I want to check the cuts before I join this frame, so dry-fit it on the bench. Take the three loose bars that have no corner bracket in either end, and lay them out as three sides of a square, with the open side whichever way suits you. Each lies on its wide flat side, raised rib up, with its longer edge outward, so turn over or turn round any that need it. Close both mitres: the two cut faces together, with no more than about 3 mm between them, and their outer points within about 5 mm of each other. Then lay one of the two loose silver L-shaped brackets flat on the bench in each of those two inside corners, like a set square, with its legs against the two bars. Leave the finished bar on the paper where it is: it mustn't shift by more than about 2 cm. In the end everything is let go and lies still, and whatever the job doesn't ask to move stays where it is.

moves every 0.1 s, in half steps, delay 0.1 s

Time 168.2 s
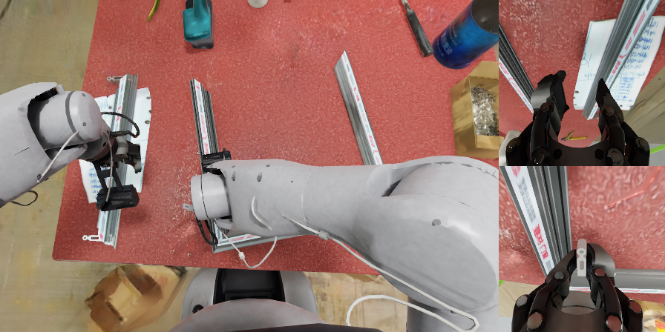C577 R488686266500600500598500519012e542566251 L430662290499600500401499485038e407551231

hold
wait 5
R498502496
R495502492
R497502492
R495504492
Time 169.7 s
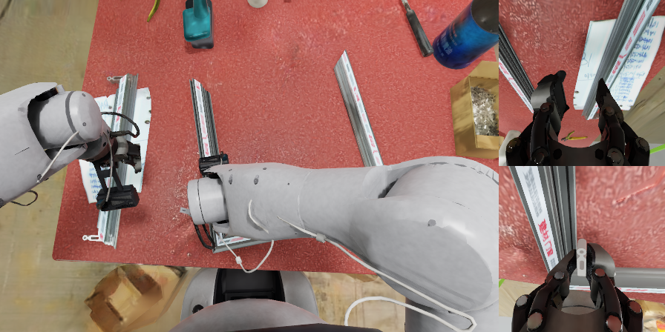C577 R487686264500600500598500519012e541567251 L430662290499600500401499485038e407551231

hold
hold
R500500500500500500514
R500500500500500500508
R500500500500500500505
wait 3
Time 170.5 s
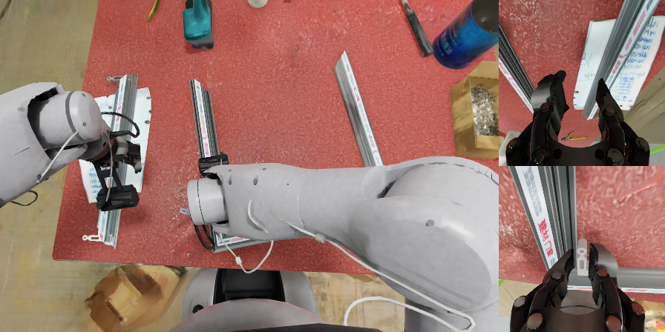C577 R487686264500600500598500519019e541566251 L430662290499600500401499485038e407551231

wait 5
R500492500
R500484500
R500472500
R500464500
R500462502
R500464502
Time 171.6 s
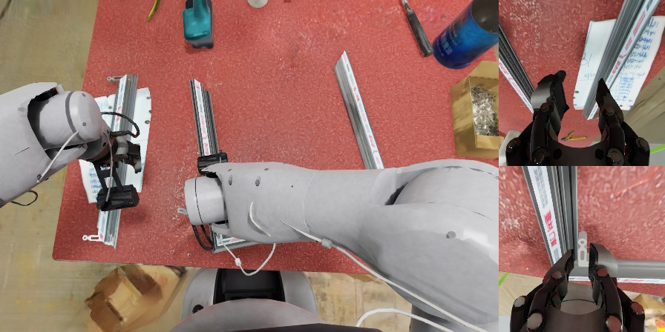C577 R487681264500600500598500519019e543563249 L430662290499600500401499485038e407551231

R507458508
R513450509
R523446516502500500522
R532446520502500500522
R538448523500502500533e527460466
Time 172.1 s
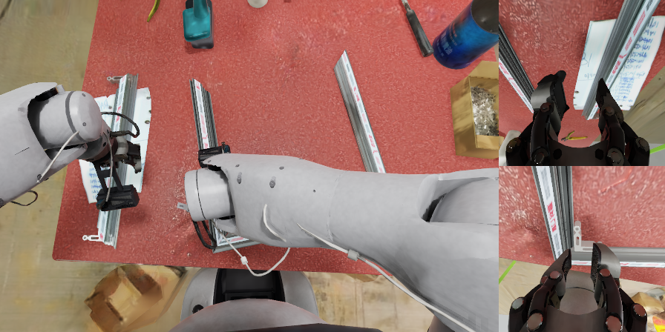C577 R490670265500600500598500520033e547557245 L430662290499600500401499485038e407551231

R540450525500502502522e525460462
R542452529502502500513
R540454525
R532462520
R525470516
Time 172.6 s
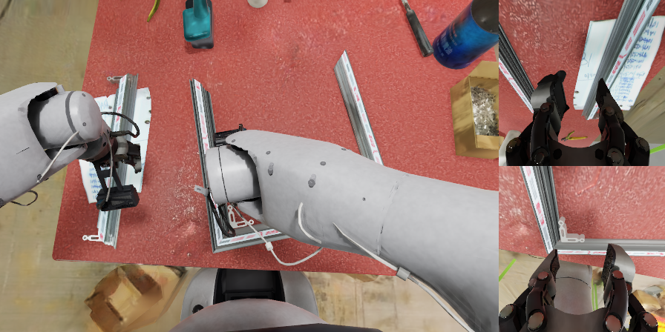C577 R500658271500600500598500519060e554549239 L430662290499600500401499485038e407551231

R513484509
R506494504e499492490
Re495494492
hold
hold
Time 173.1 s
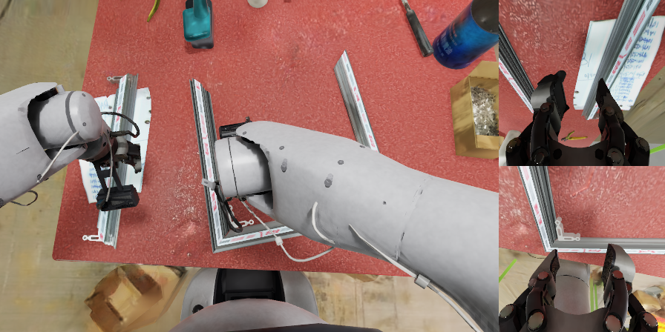C577 R501656272500600500598500519060e556548237 L430662290499600500401499485038e407551231

hold
hold
hold
hold
hold
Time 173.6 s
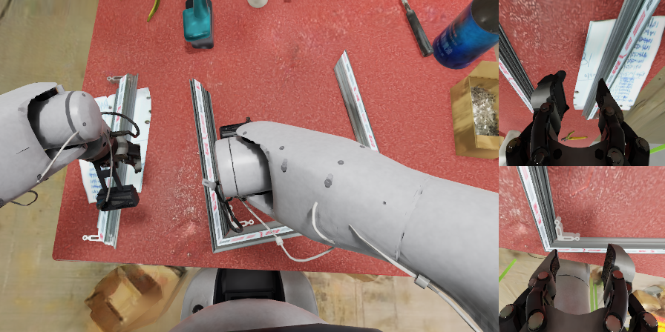C577 R502656272500600500598500518060e556548237 L430662290499600500401499485038e407551231

hold
hold
hold
hold
hold
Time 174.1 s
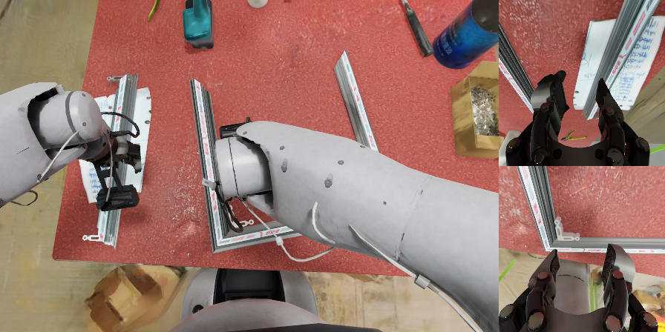C577 R502656272500600500598500518060e556548237 L430662290499600500401499485038e407551231

hold
hold
hold
hold
hold
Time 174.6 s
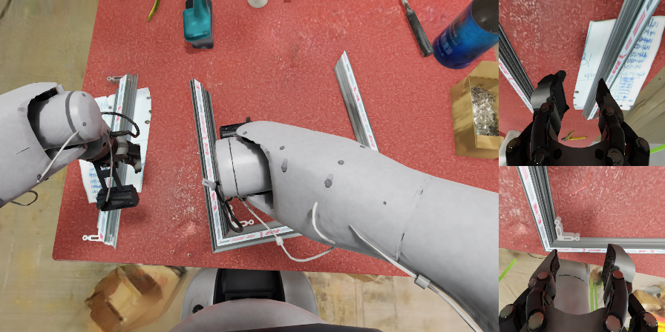C577 R502656272500600500598500518060e556548237 L430662290499600500401499485038e407551231

done
